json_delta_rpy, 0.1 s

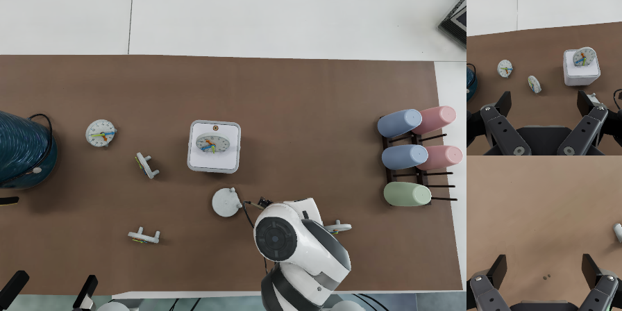R 392 -160 56, 3 -27 -96, -47 -86 22, 87. L 351 229 452, 68 -3 -73, -9 -100 -4, 86. Camera 467 7 765, 14 -1 -99, 0 -100 1

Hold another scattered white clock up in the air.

{"right": {"position": {"x": 0.7, "y": 13.4, "z": 1.3}, "rotation": {"roll": -1.6, "pitch": -2.9, "yaw": -2.2}}, "left": {"position": {"x": 0.0, "y": -0.6, "z": -0.1}}}
